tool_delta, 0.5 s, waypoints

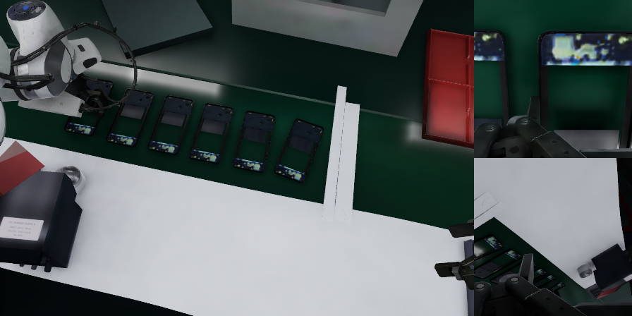R 325 679 189, -64 76 12, -55 -34 -76, 88. L -378 929 609, 3 100 -1, -98 3 21, 77. Camera 947, 0 89 46, 100 0 0

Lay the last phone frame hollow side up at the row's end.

R499501499500499500501 L498502502499500502460
